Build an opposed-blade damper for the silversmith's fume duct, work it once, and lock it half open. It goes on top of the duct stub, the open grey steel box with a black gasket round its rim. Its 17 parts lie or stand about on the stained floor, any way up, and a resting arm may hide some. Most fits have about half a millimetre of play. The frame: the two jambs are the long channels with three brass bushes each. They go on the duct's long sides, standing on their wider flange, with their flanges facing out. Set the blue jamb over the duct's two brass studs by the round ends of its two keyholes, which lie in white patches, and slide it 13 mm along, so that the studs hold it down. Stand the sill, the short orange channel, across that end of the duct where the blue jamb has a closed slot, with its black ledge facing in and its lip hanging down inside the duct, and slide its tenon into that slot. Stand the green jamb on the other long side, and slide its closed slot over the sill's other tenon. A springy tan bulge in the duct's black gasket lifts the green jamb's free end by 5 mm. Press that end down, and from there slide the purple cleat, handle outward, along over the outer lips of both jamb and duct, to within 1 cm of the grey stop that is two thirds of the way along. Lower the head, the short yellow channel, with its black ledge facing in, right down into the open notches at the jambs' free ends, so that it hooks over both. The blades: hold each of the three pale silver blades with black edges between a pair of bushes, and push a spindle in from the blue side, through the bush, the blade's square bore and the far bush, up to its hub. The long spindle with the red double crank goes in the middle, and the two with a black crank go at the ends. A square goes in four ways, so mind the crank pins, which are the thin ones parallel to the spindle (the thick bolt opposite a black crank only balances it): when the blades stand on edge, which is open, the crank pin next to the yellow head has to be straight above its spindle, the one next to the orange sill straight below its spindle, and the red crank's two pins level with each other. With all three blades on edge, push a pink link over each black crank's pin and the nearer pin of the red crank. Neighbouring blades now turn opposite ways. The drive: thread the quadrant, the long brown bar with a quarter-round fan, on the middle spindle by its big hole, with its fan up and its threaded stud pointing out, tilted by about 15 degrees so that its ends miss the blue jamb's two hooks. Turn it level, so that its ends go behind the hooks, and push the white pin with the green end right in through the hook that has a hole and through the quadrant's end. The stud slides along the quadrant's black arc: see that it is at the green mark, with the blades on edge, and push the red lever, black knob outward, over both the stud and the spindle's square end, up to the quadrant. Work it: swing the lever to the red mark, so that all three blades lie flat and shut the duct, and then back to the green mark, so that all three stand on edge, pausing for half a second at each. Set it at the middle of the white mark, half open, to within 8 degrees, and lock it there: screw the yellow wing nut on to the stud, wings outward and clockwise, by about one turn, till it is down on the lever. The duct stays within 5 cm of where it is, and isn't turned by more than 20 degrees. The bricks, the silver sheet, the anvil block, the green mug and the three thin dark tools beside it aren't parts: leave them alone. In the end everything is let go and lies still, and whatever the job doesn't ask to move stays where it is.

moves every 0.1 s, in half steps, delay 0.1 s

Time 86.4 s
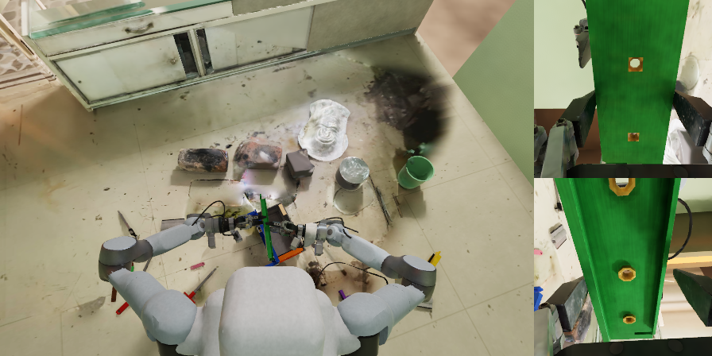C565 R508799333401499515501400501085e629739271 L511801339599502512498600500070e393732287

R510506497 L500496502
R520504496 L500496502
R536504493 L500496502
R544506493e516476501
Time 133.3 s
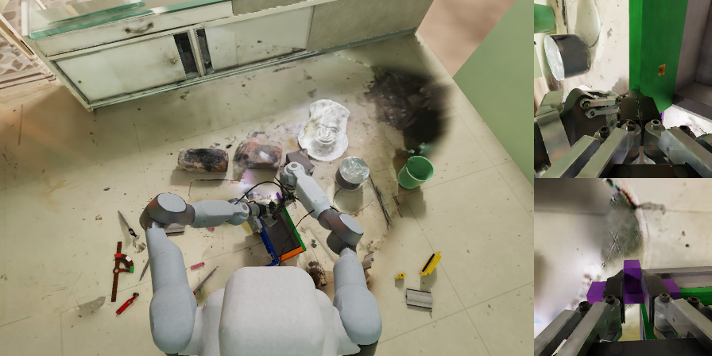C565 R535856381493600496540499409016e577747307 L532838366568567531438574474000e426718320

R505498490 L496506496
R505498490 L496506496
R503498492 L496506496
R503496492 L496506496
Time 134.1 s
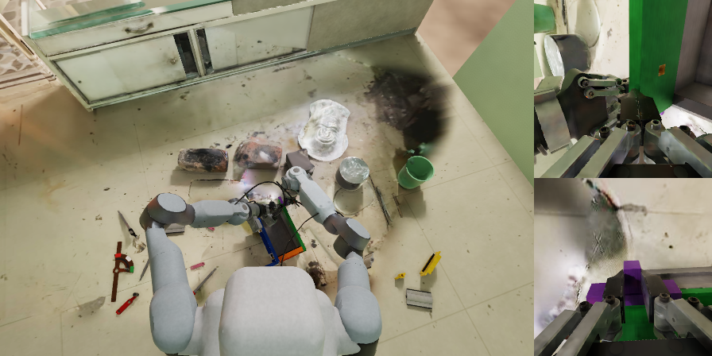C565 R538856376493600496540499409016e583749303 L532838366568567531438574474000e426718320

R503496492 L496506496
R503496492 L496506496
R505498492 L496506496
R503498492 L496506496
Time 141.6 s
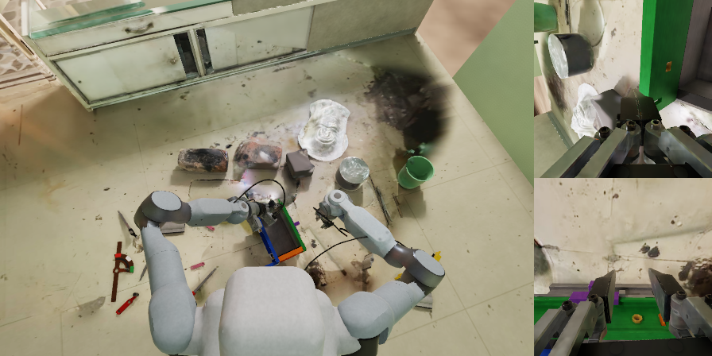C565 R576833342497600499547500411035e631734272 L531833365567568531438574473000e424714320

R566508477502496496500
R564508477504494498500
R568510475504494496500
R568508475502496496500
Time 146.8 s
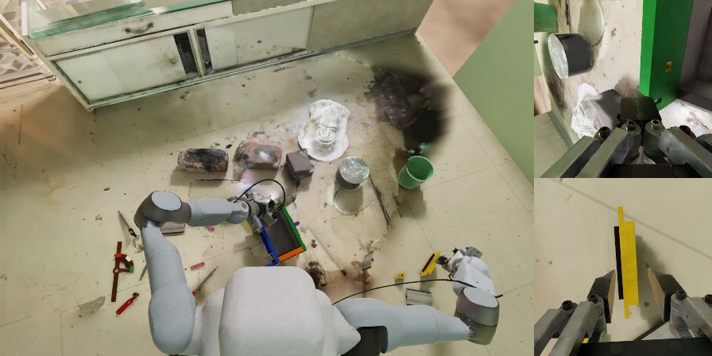C565 R711848299517597519572500431035e647711245 L531833365567568531438574473000e424714320

R498504496
R500502496
hold
hold
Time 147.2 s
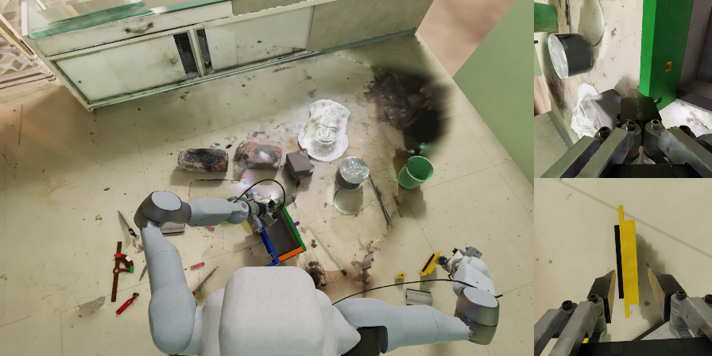C565 R711848299517597519572500431035e646712246 L531833365567568531438574473000e424714320

hold
R500516500500498498500
R500530502
R498534502
R504528506
R508522503
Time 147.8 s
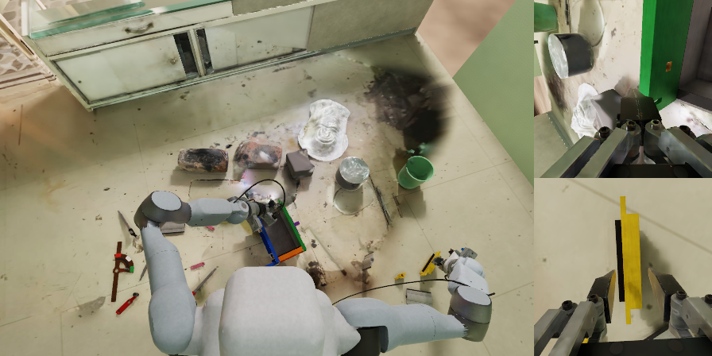C565 R711854299518597519573500432035e645717247 L531833365567568531438574473000e424714320

R504522504
R504512502
R504510504
R504510504
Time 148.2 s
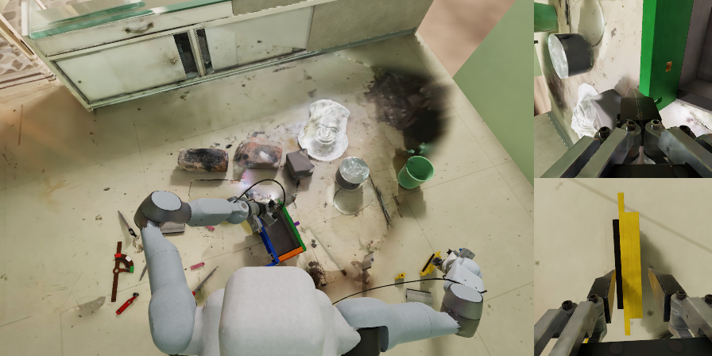C565 R712857300518597519573499432035e643721249 L531833365567568531438574473000e424714320

R500510504
R502508502
R504510504
R502514504
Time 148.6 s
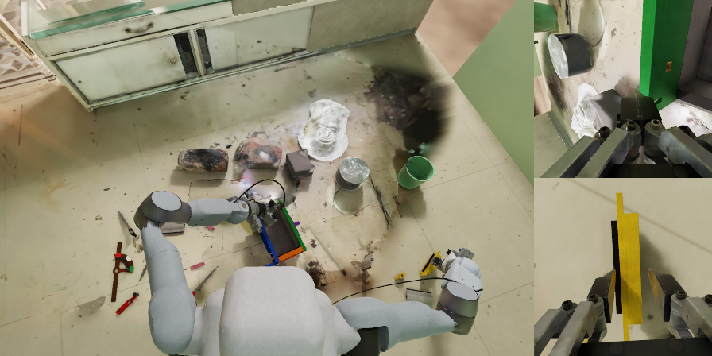C565 R712860300518597519573500432035e642724251 L531833365567568531438574473000e424714320

R502512504
R504506502
Re499500512
hold
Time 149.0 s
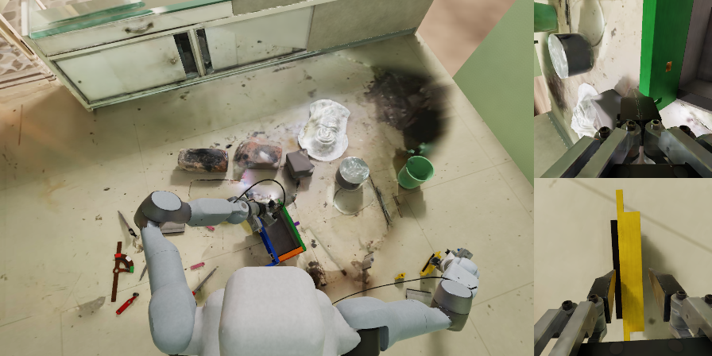C565 R712861300518597519573500431035e641727252 L531833365567568531438574473000e424714320

hold
R504496502
R504496504
R502496502
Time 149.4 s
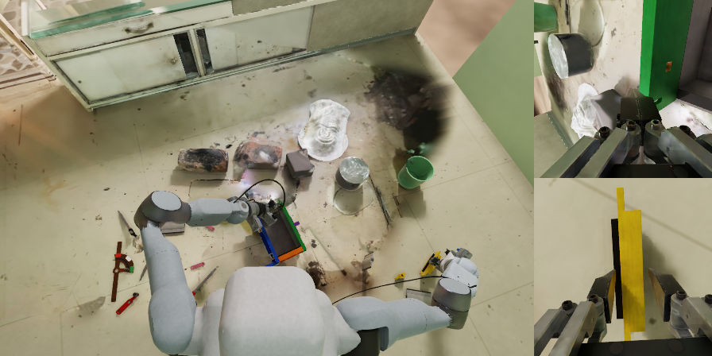C565 R712861300518597519573500432035e641726253 L531833365567568531438574473000e424714320

hold
hold
hold
R500500500500500500473
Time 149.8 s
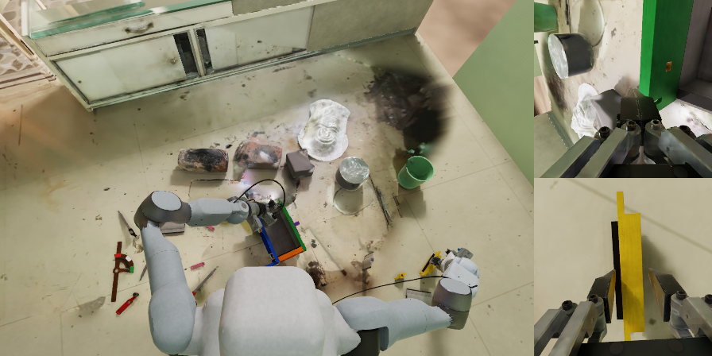C565 R712861301518597519573500432035e641726253 L531833365567568531438574473000e424714320

R500500500500500500473
R500500500500500500481
R500500500500500500488
R500500500500500500488
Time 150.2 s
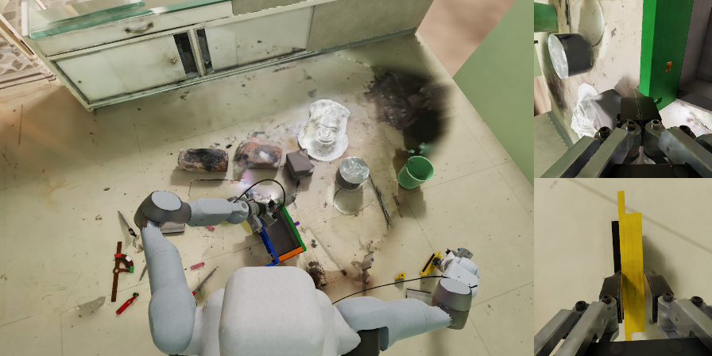C565 R712861301518597519573500432020e641725253 L531833365567568531438574473000e424714320

R500500500500500500488
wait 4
R500490500
R500480500
R502460500
R502446502
R498438504
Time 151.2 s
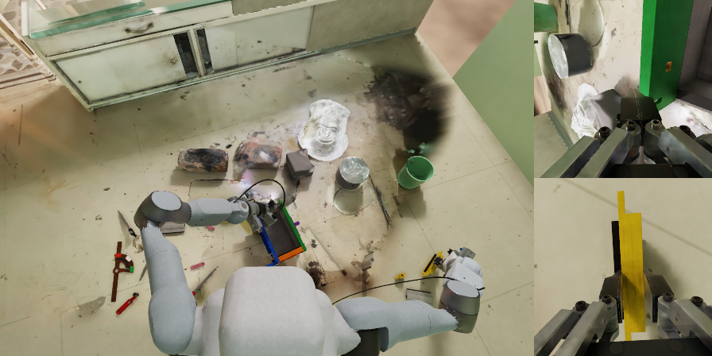C565 R713854300518597518573499431020e644718250 L531833365567568531438574473000e424714320

R494436504
R492462507
R494488506
R492502505
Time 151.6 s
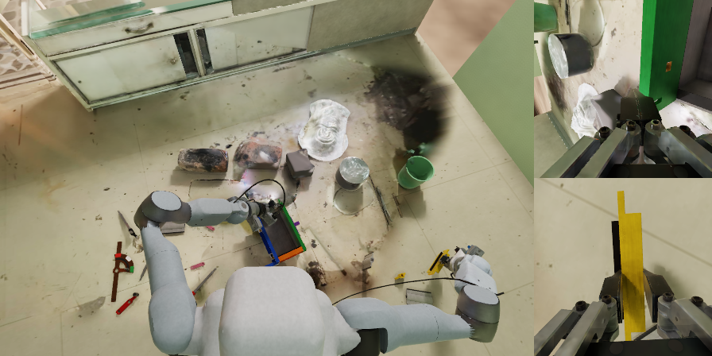C565 R712846300518597518573499432020e647710247 L531833365567568531438574473000e424714320

hold
hold
hold
hold
hold
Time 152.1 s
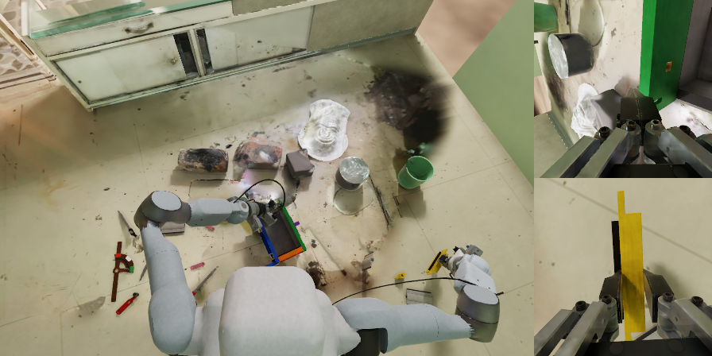C565 R712846301518597519573500432020e647710247 L531833365567568531438574473000e424714320

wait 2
R496502506500498500490e500502502
R482506525502490502490e498506506
R456512558508480503490e497512510
R427520588513470507490e495516516
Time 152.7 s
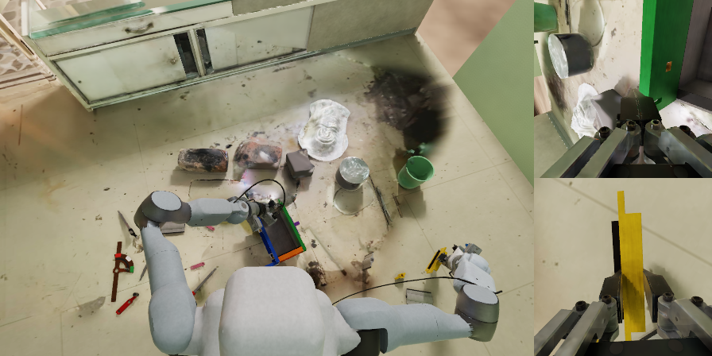C565 R709847306516596522578501437020e647711248 L531833365567568531438574473000e424714320

R396522610515460509490e492520525
R372518630517452511490e490522531
R347510642519444513490e489524537
R323500648521438514490e487522543
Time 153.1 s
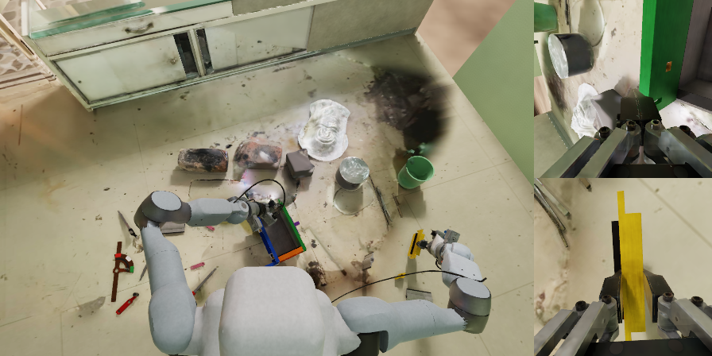C565 R686850330501594535594512467020e645715254 L531833365567568531438574473000e424714320

R303488644521432514490e486520549
R290476633521424514490e484516553
R282464613519420515490e480514558
R286456589517420513490e481508560
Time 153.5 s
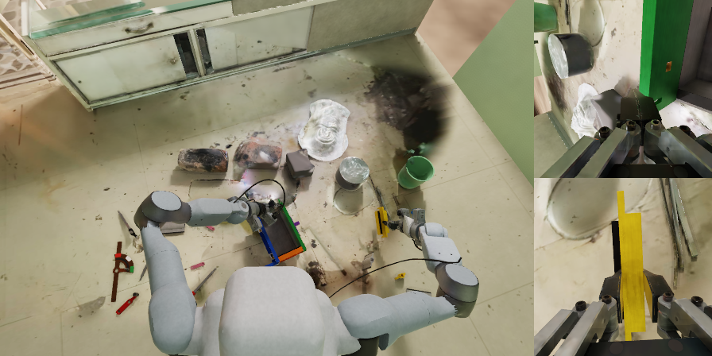C565 R646846355472587540595521521020e642718264 L531833365567568531438574473000e424714320

R298450564515420509490e481500560
R314450538513420507490e479496560
R339450519508422503490e479492560
R370454502504426500490e478490556
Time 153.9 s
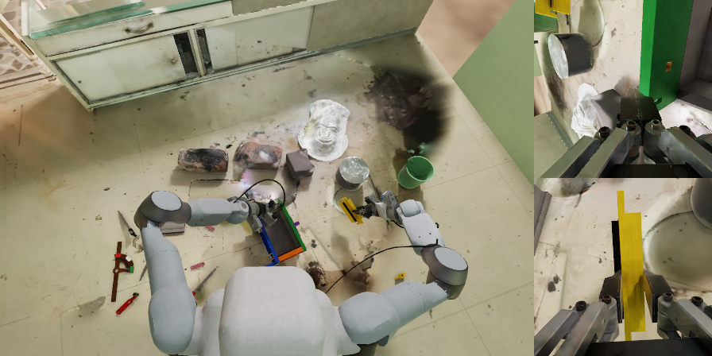C565 R610837362450583523567521571020e638718275 L531833365567568531438574473000e424714320

R397456494504434498490e480486550
R425464490504444496490e483484541
R447472486502454494490e487486533
R463480489500466494490e488490525
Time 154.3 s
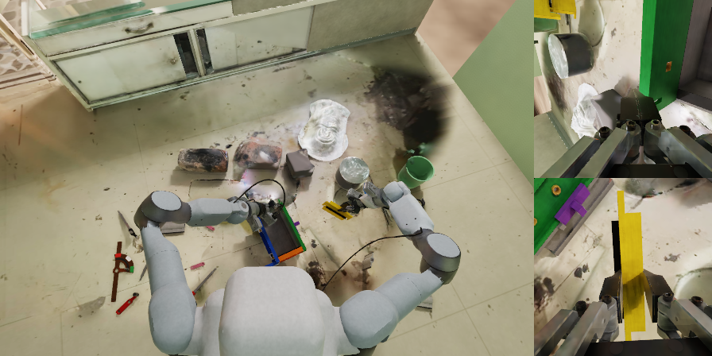C565 R595830360447585503534518592020e635716283 L531833365567568531438574473000e424714320

R475486494500480498490e493494517
R488494497500492500490e497498508
R496500496
R496500496
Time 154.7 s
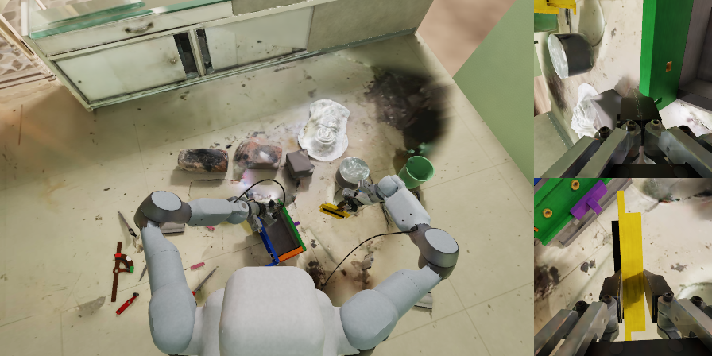C565 R593828360448586499527517595020e634715285 L531833365567568531438574473000e424714320

R496500498
R496500498
R496500498
R496498500
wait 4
R500470498 L487496485493488492500
R500440500 L474492470485476485500
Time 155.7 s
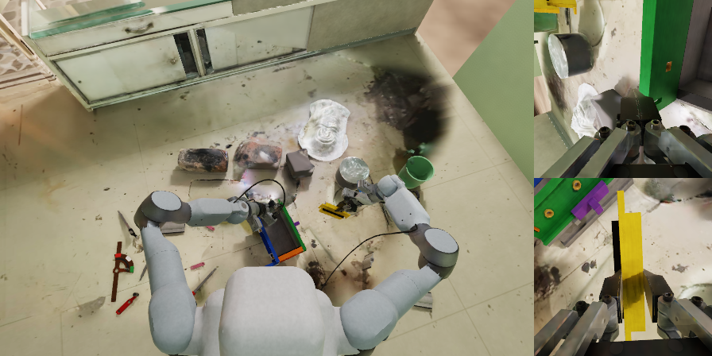C565 R592827359448586498526518595020e635713285 L530832365567567532440574470000e421714319

R502422504 L466494454481472481500
R498422504 L472488454480472479500
R498452502 L486492471489484489500
R500480504 L486492471489484489500
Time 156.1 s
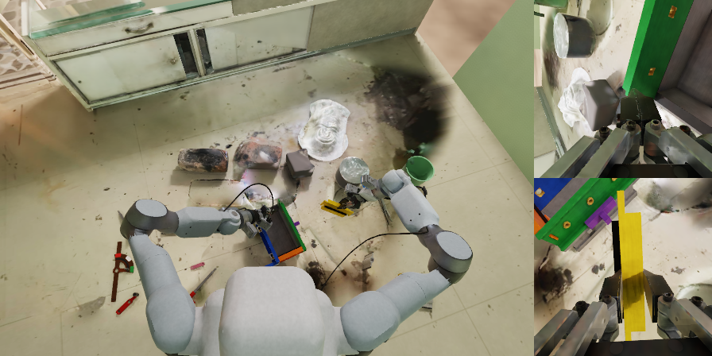C565 R592813359448585499526517595020e637708282 L524831358568564537455575452000e411717313

L477488468485476483500
R504500502 L465492457481472481500
R504500502 L470490454481472481500
R504500502 L473486458483472481500
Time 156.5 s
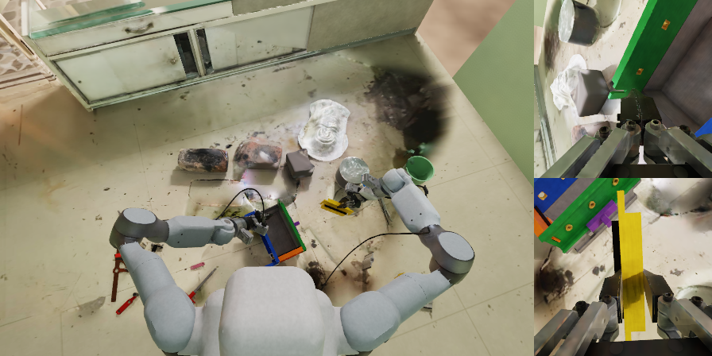C565 R592813359448585498526517595020e638707281 L518828352568560543475573437000e403719306

L473488456481472481500
L471490456481472481500
L471488458483472481500
L469488456483472481500
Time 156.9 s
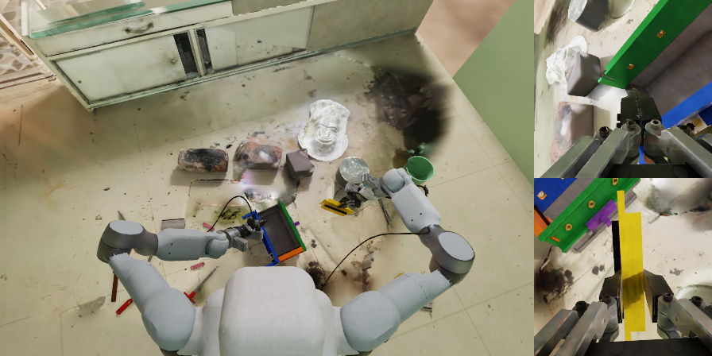C565 R592813359448586499526517595020e638707281 L511826344566557549498566425000e395721296

L471488456481472481500
L473490458481474481500
L475488462483476481500e470510450
L475490468485478485500e474508454
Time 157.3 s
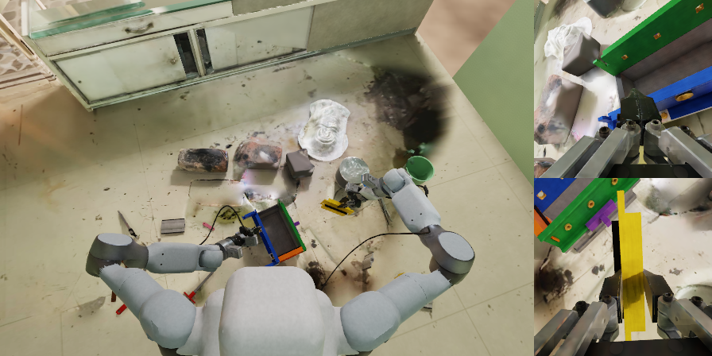C565 R592813359448586499526517595020e638707281 L505824336563555554521555419000e389723288

L478492470487478487500
L484490473489482487500
L484494475489484489500
L491496489494490494500
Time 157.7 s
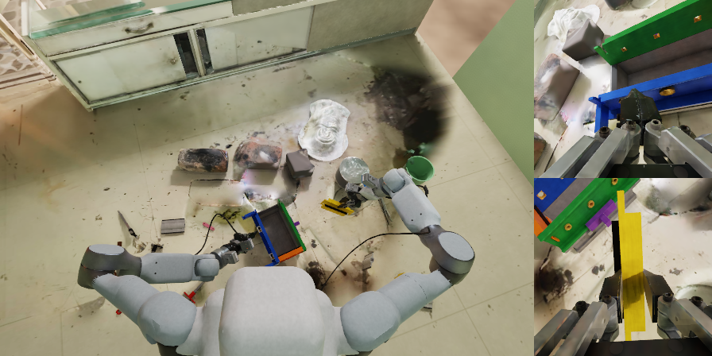C565 R592813359448586499526517595020e638707281 L500822332560555558537546419000e385723281

L495496488496492494500
L491494489496492494500
L491498487496494496500
L493496490496494496500
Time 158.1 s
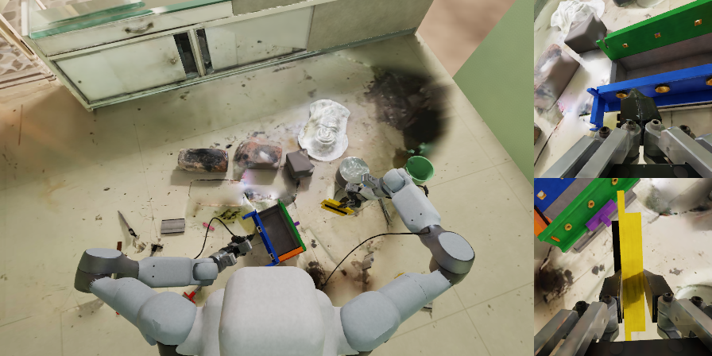C565 R592813359448586499526517595020e638707281 L499822329559555559542542420000e384723278

L493496490494492494500
L493498492496494494500
L493498492498494496500
Re498490506 L491498491496492496500
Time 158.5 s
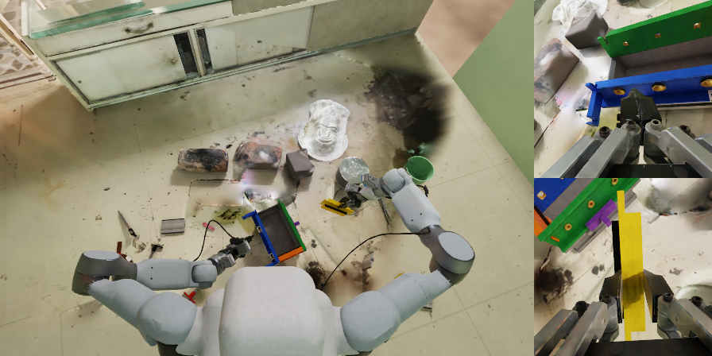C565 R592813359448586499526517595020e638707281 L497821328558555561547539420000e383723277

Re498490506 L495498492496494496500
hold
hold
hold
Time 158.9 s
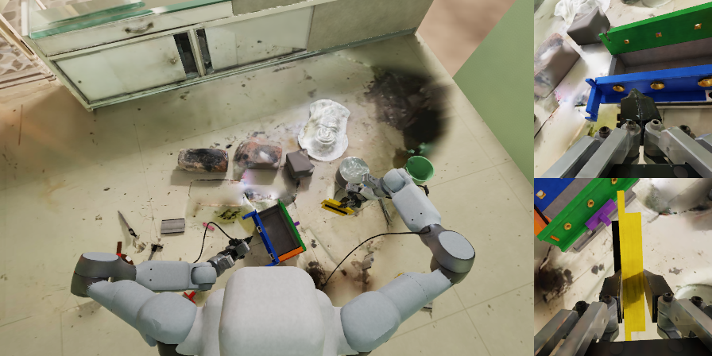C565 R592813359448586499526517595020e636706285 L497821327557555561549537421000e382723276

R477506508502492498490e490498521
R424522532509470489490e461494565
R366532557520444478490e426484612
R341524569526430474490e402468632
R366510561526434474490e399456616
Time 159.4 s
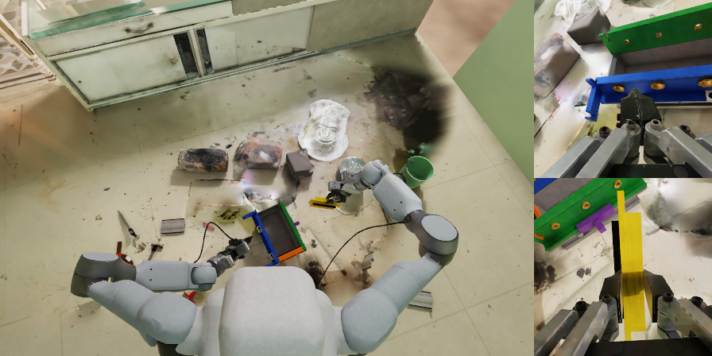C565 R570819369461592495495504600020e627704297 L497821327557555561549537421000e382723276

R423502542518456479490e427460574
R477502516509482489490e468478529
R504504502502496496490
R508502497
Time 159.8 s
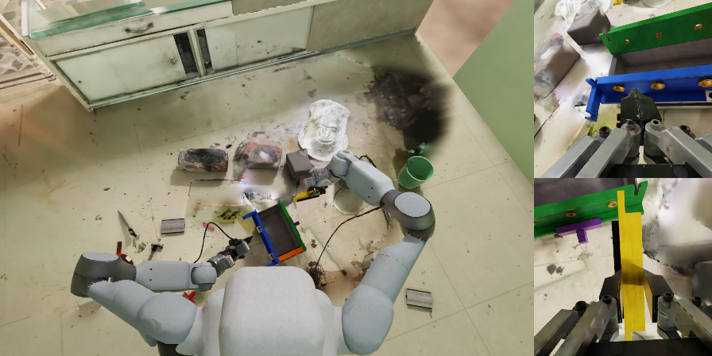C565 R561819374470595496476496597020e616699310 L497821327557555561549537421000e382723276

hold
hold
hold
hold
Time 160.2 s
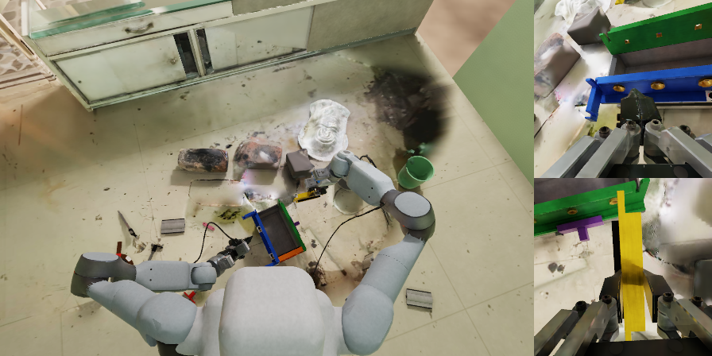C565 R561819375470595496476497597020e616699310 L497821327557555561549537421000e382723276

R473500494500496500490
R445500490500494498490
R425498488500492498490
R427496488500492500490
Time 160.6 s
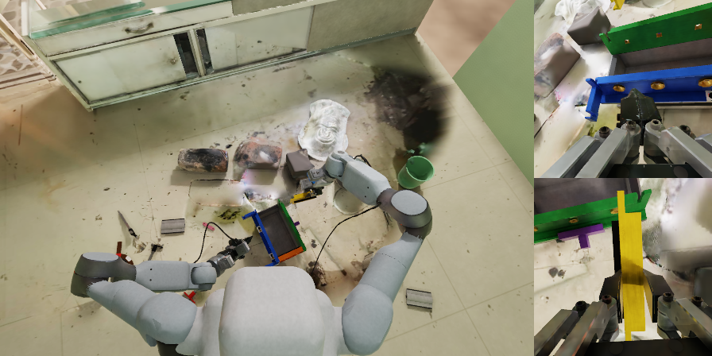C565 R553819373472596494473498596020e613698312 L497821327557555561549537421000e382723276

R431496491500492500490
R429496491500494500490
R425496492500494500490
R427496490500492500490
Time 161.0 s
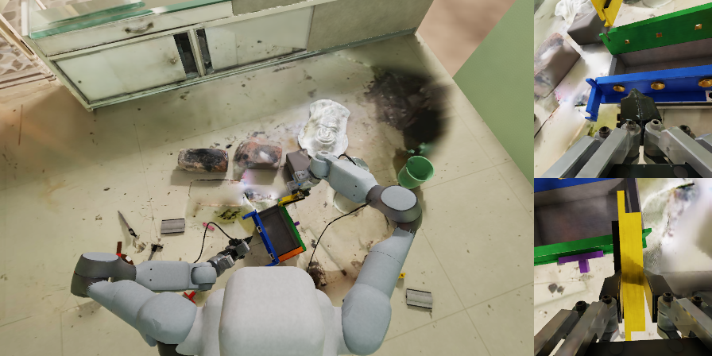C565 R539819371473596493469498595020e607699316 L497821327557555561549537421000e382723276

R431496489500492500490
R437498491
R443498492500496500490
R447498492500494498490
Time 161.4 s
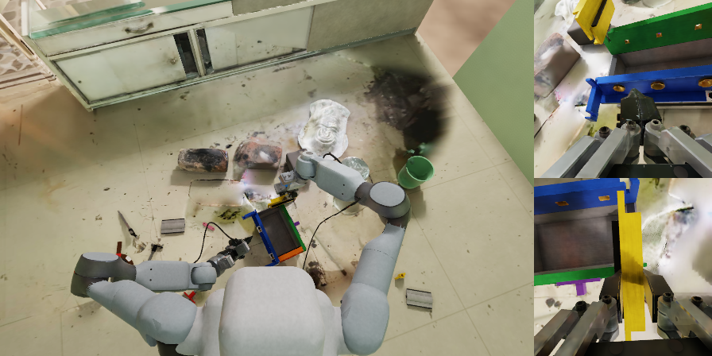C565 R527819369474596492465498594020e600699320 L497821327557555561549537421000e382723276

R453498494
R461498495500496500490
R468500496
R470500496
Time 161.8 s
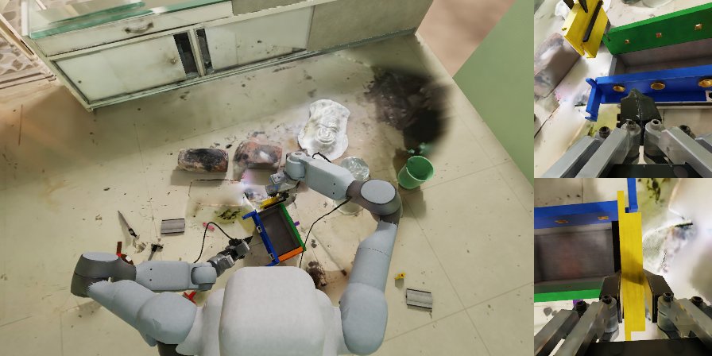C565 R519818368475596491462499592020e595700322 L497821327557555561549537421000e382723276

R480500498
R484500499500498500490
R484502499
R486502497
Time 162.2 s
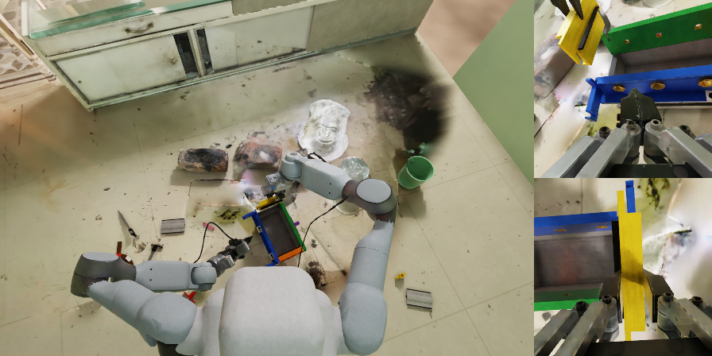C565 R515818367475596490461499592020e593700323 L497821327557555561549537421000e382723276

R490506497
R488508499
R488508499
R494508502
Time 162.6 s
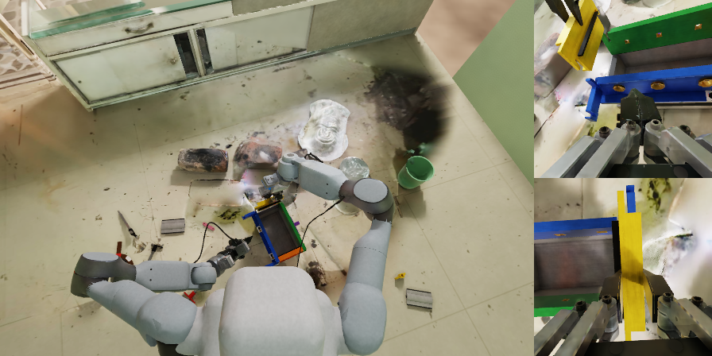C565 R513820366475596490460499592020e591701323 L497821327557555561549537421000e382723276

R498510504
R498508502
R498504500
hold
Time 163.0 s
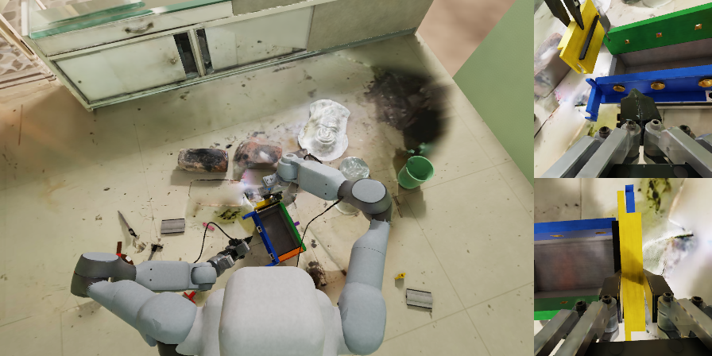C565 R513821367475596490461499592020e590702323 L497821327557555561549537421000e382723276

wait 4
R500506502500498500490
R502512502502498498490
R504512500
R504514498
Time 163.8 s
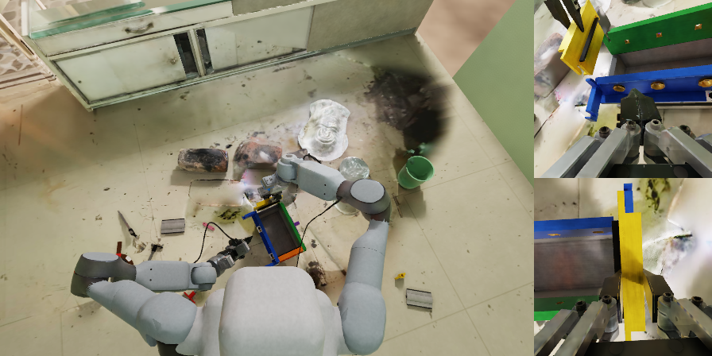C565 R513822367475597491460498592020e589703324 L497821327557555561549537421000e382723276

R502516498
R504514498
R504514498
R504516500
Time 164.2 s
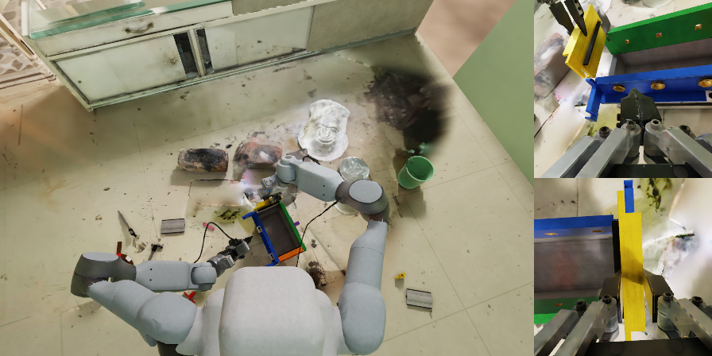C565 R513825367476597491460498592020e589704324 L497821327557555561549537421000e382723276

R504516498
R504514500
R504516500
R504514500e502518496
